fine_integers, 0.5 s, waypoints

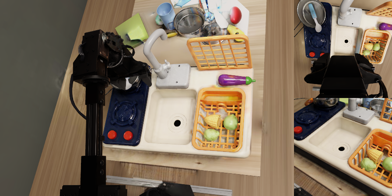R 257 35 188, 1 -1 -100, 12 -99 1, 55. Camera 4 -250 700, 35 41 -84, 17 -91 -37
25708,3495,18793,31229,1930,194,5484

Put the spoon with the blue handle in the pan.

25492,3520,18796,31243,2230,89,5558
